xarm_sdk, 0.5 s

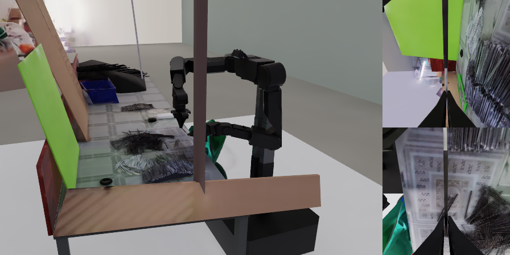R 421 -46 139, 0 1 -100, 100 -1 0, 5. L 412 80 130, 99 11 -3, -3 0 -100, 1. Camera 995 1683 795, -33 -88 -34, -94 35 0
right.set_servo_cartesian([421.3, -46.0, 139.1, -179.9, -0.4, 89.6])
right.set_gripper_position(45)
left.set_servo_cartesian([411.6, 79.9, 130.5, -91.9, 0.1, -83.9])
left.set_gripper_position(11)

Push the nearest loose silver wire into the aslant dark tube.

right.set_servo_cartesian([420.9, -46.4, 138.5, -179.8, -0.3, 89.7])
right.set_gripper_position(0)
left.set_servo_cartesian([410.6, 72.2, 128.4, -92.2, 0.3, -84.3])
left.set_gripper_position(0)
